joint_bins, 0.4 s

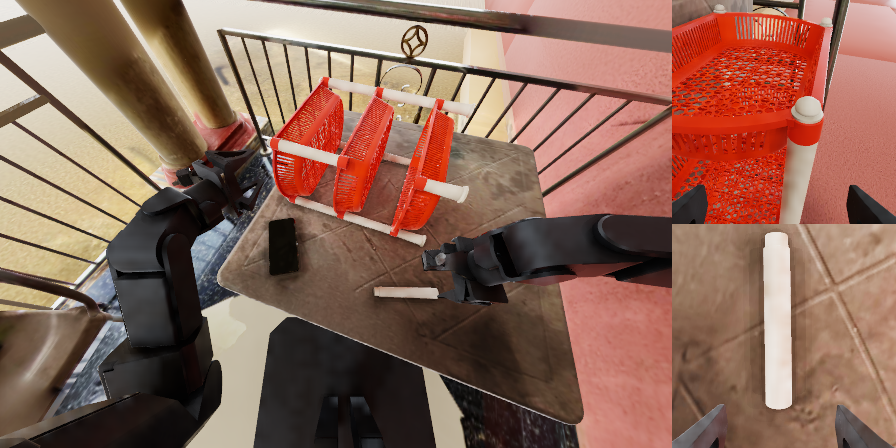R joints -59 64 96 -134 -52 12 59, 318 -179 113, 2 29 -96, 100 -4 1, 54. L joints 3 -12 11 128 103 54 -33, 522 195 209, 84 -51 -19, 21 -1 98, 68. Torso joints 113. Base. Camera 216 24 511, 50 1 -87, 0 -100 -1

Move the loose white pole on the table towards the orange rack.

128 128 128 126 127 128 128 141 128 128 128 128 128 128 128 174 128 128 128 128
